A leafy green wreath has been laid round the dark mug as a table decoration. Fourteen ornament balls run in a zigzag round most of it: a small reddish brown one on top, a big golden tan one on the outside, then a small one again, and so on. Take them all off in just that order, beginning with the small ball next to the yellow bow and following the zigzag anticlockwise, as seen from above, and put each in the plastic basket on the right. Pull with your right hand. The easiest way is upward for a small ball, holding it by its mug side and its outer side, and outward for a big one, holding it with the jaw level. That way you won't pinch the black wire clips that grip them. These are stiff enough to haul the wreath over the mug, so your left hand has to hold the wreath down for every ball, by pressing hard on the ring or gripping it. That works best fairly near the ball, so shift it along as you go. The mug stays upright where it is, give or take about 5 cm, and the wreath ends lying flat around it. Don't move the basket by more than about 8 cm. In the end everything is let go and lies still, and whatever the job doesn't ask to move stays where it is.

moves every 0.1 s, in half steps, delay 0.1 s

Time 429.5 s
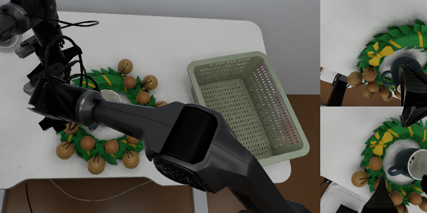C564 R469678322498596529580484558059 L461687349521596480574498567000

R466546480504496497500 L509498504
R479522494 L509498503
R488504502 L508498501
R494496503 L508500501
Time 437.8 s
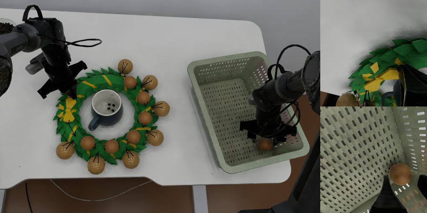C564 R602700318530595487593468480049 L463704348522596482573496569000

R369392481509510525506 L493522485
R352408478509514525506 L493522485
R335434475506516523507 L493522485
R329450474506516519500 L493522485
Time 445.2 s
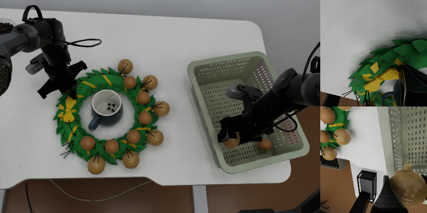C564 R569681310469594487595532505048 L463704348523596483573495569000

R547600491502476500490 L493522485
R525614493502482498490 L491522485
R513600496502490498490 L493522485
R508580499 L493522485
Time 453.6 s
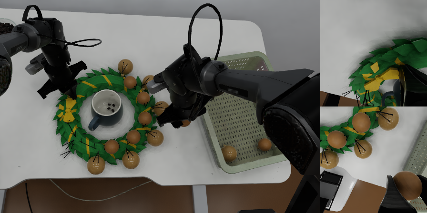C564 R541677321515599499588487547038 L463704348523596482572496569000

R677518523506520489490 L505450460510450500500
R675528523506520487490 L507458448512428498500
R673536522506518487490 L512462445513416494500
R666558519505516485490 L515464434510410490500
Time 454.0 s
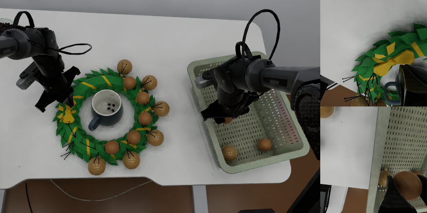C564 R570681326520598501592481533038 L462699338524597490551496586000

R659578514503516483490 L515464426508410488500
R628596509501514484490 L516464430506422487500
R601606506501512486490 L515466436506434487500
R565592511502506489490 L510472468506460491500
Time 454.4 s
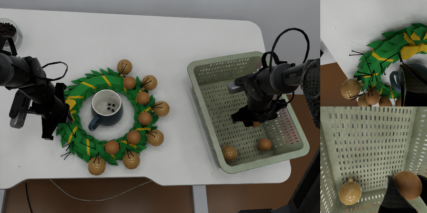C564 R594694328527596501593473525038 L463696324528596505508493599000

R541576513503504493490 L509478492505478495500
R522540510 L506480509506492497500
R511516506 L506482509506498497500
R507500505 L505482507
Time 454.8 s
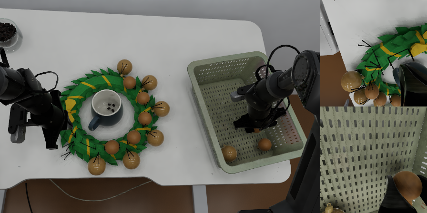C564 R600706329530596501593471523038 L464695321529595510494491599000

R507498503 L505484505
R506498501 L503488506
R506498501 L503492504
R504498499
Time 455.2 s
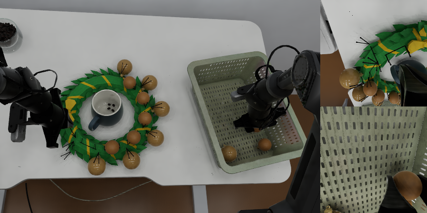C564 R600707330530595502593471523038 L464693322530595512493490599000

R504498499
R504498497
R504498497
hold
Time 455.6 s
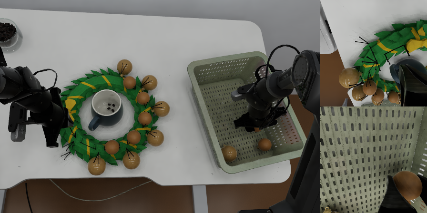C564 R600706330530595502593470522038 L464693322530595512493489599000

hold
hold
hold
R500498500500498500514
R500496500500498500512
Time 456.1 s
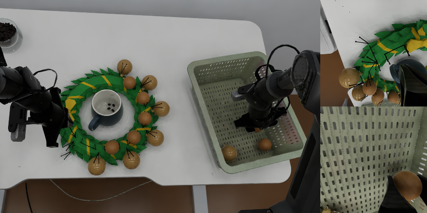C564 R601706330531595501593470522038 L464693322530595512494489599000

R484466493501500504511 L495522497
R469436485501500508500 L489544496
R438400471505502515500 L489554496
R414384461506502521500 L490556500
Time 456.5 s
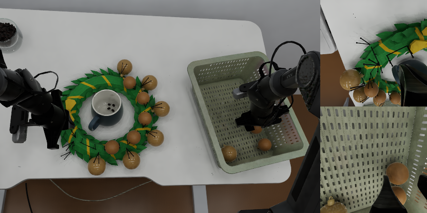C564 R599700329529596502593471521049 L465696321531594511495490599000

R384392452509502525506 L492546499
R366408447509504525506 L492540499
R350434444510506523508 L489534494
R343454443512508520505 L484534489
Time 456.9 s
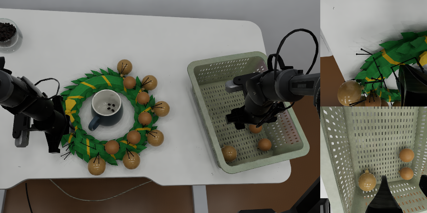C564 R581683323518598507596481519055 L464702321531594512495489599000

R337474442513510518507 L484526489
R337484442513512516505 L486518492
R337496444515514516506 L489514494
R340504446515514514500 L490514492
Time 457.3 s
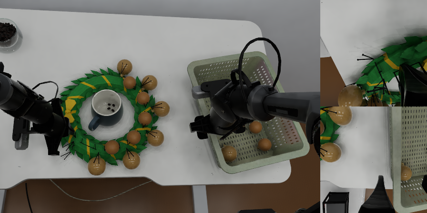C564 R554678315510599513598488515064 L464704321532594513495488599000

R340514448517514513500 L490514492
R339522452517512513500 L490514492
R337526454519512515500 L490514492
R335530455517510517500 L490514492
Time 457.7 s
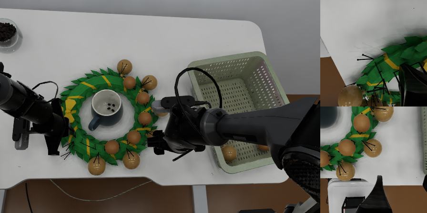C564 R530680306507597521599491508066 L464704321532594513495488599000

R335532455517510515500 L490514492
R335536453515508514500 L490514492
R349534454510508512500 L491514494
R366532457508506509500 L490514492
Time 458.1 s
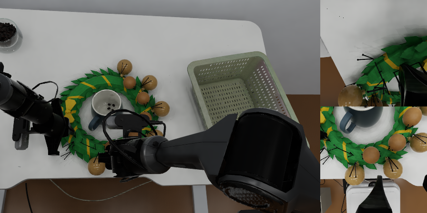C564 R502686299501595530600499502066 L464704321532594513495488599000

R396524466505504505500 L490514492496498503500
R418520472 L490514492
R454512482 L490514492
R481506487 L490514492496498503500
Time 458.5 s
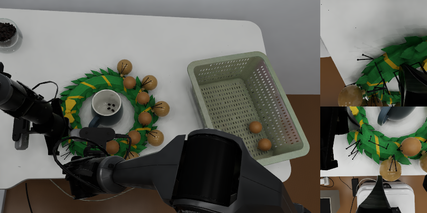C564 R484691295498594534600502501066 L464704321532594513495488599000

R496504491 L490514492494498503500
R501502492 L490514492494498503500
R499502492 L491514494496496503500
R499500492 L489514494
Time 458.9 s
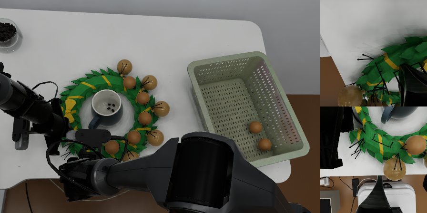C564 R483691294499594534600501501066 L464704321532594513494488599000

R499500494 L491514494
L493512493
L493512493
L493512493
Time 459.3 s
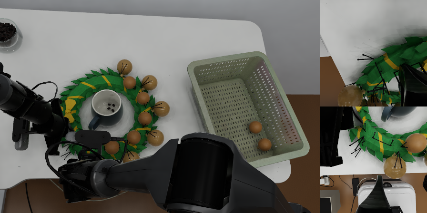C564 R483691293499594534600501500066 L464704321532594513494488599000

L493512493
L493512493
L493512493
L493512493
L493512493
L493512493
R499520508 L493516493
R501540518 L493518493
R501560526 L493518493
R496568533 L491518494
R494558532 L491520494495500505500
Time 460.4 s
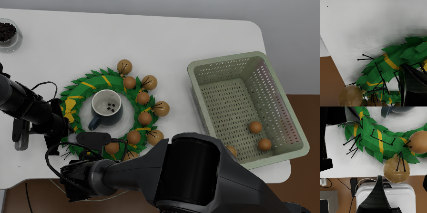C564 R484698294500594533600500500066 L464704321533594513494488599000

R492546526 L488522492495500505500
R493530519 L488522490495498505500
R493520516 L488524488495500505500
R492510512503500504492 L487526486495500507500
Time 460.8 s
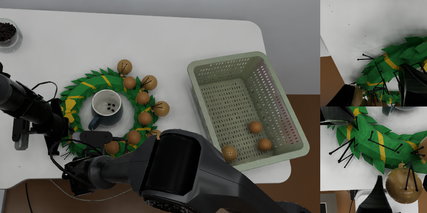C564 R484706298500594533600500500066 L464704321533594513494488599000

R494504509503500504492 L485528484495500507500
R495500507501500504460 L485528484495500507500
R495500505500498502460 L485528486495500507500
R499502504500498502460 L485528486493500507500
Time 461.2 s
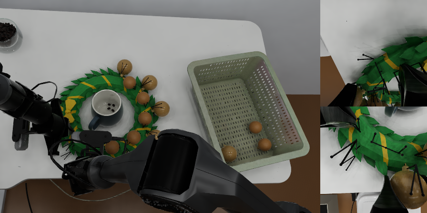C564 R483707298499594534600501499048 L464704321533594513494488599000

R501500504500498500460 L483528487493500507500
R501500504500498500460 L485528486495498507500
R499496492 L485528486495500507500
R498490480 L485528484495500507500
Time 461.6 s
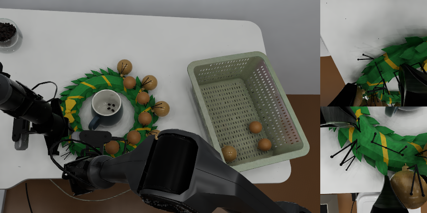C564 R483707299499594534600501499047 L464704321533594513494488599000

R498484464 L485528486493500507500
R496476446 L483528487495500507500
R500462443496498499490 L485528486495498507500
R503450449491498496490 L483528487495500507500
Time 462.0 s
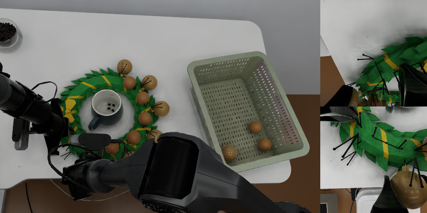C564 R483705295499594534600501501047 L464704321533593513494488599000

R520428478488496492490 L486524488495500507500
R540416497485490486490 L488522490495498507500
R577416523489476484490 L489518494497498505500
R608422546493464483490 L491516496
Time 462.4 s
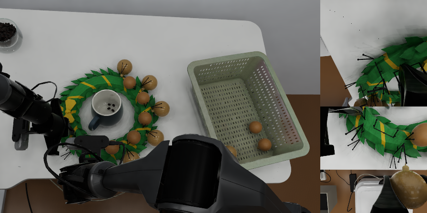C564 R485694291500596528600498505047 L464704321533593513494488599000

R633436563497456482490 L491516496
R639444572497452484490 L491518496
R640452576496450487490 L491518496
R639456581494448487490 L491518496
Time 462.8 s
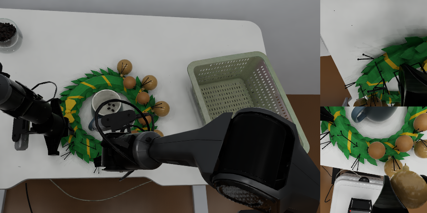C564 R506684302504597525596489527047 L464704321533593513493489599000

R639462581491448485490 L491516496
R638468579491448485490 L491518496
R640476578490448488490 L491518496
R642482578490448488490 L491516496
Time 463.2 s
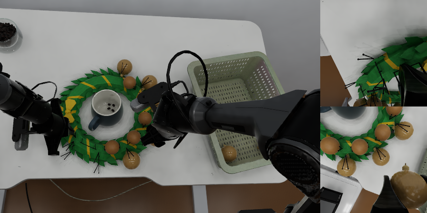C564 R530678316506598521583483553047 L464704321533594513493489599000

R640492578492448487490 L491516496
R638500579492448489490 L491518496
R635512583494448489490 L491518496
R632520588496448489490 L491516496
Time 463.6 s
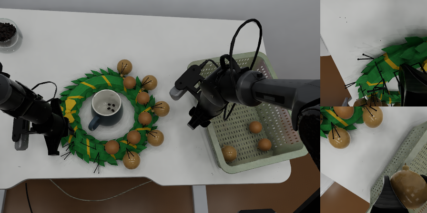C564 R555677329508598516565483574047 L464704321533594513493489599000

R628538589496452489490 L491516496
R627550587498452486490 L491518496
R618572582498458486490 L491518496
R610586580499460486490 L491516496
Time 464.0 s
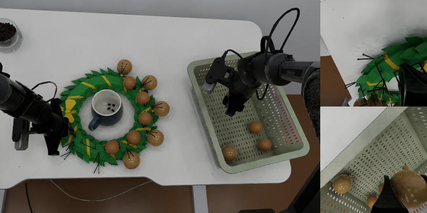C564 R577684342510598514542483589047 L464704321533594513493489599000

R588594570500468488490 L491518496
R570596561502476489490 L491518496
R545580547503486493490 L491516496
R529564535503492495490 L491518496
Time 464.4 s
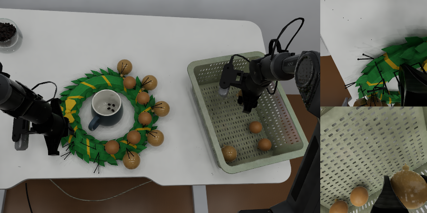C564 R591701352514598514526483595047 L464704321533594513493489599000

R514534524 L491518496
R505514515 L491518496
R500502512 L491516496
R500498510 L491516496
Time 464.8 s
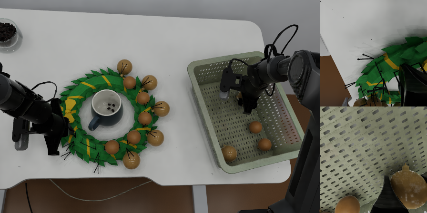C564 R594707354515598514523482596047 L464704321533594513493489599000

R499498508 L491518496
R499498508 L491518496
R499498506 L491518496
L491516496
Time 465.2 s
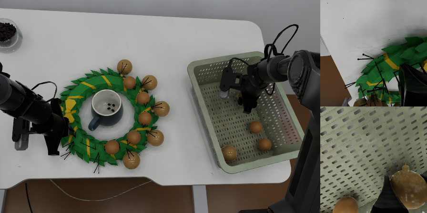C564 R594707355515598515523481596047 L464704321533594513493489599000

L491516494
L491518496
L491518496
L491518494
L491518496
R500498500500500500514 L491518496
R500496500500500500512 L491516496
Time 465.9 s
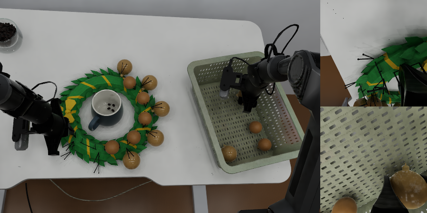C564 R594707355515598516523481595048 L464704321533594513493489599000

R486468488498500502510 L491516496
R471440477497498505500 L491518496
R444406457489494508500 L491518496
R420386441482488511500 L491518496
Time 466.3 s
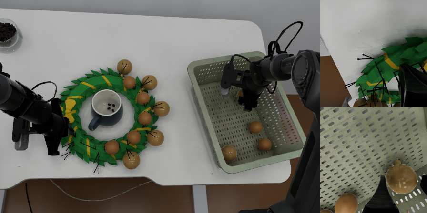C564 R592701355513598517524480595058 L464704321533594513493489599000

R390394428479484516500 L491516496
R372408421479480518500 L491518496
R359434416480478516500 L491518496
R350452413482476515500 L491518496
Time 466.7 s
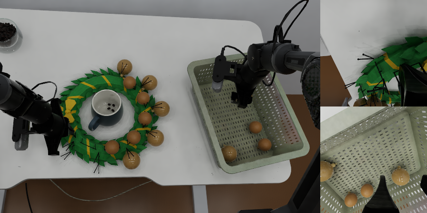C564 R576684347504599510519490598058 L464704321533594513493489599000

R346472414486474513500 L491518496
R347482416488474512500 L491516496
R347494416490476514500 L491516496
R347500418492476514500 L491518496
